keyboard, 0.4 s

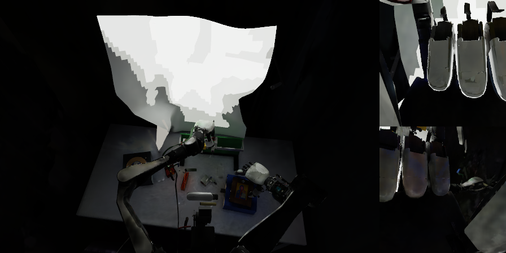R 249 1101 408, -70 69 -19, 51 28 -82, 96, tips 38 133 71, 41 7 80, 26 76 7, 41 75 -8, 54 72 -21. L 100 1037 613, 79 61 -8, 10 0 99, 36, tips 45 -101 68, 44 -39 71, 25 -71 7, 30 -78 -18, 50 -69 -22. Camera 1288, -1 83 56, 100 2 0

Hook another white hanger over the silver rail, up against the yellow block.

L> f1 w1 x36
